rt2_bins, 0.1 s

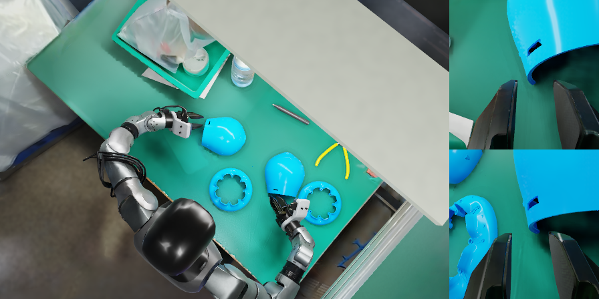R 257 -141 36, 36 78 -51, 44 -62 -65, 24. L 307 213 34, 61 -61 -50, -78 -36 -51, 24. Camera 153 -15 1171, 11 9 -99, 62 -79 0

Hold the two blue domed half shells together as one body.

0 129 132 125 128 128 128 184 131 126 126 128 128 128 184
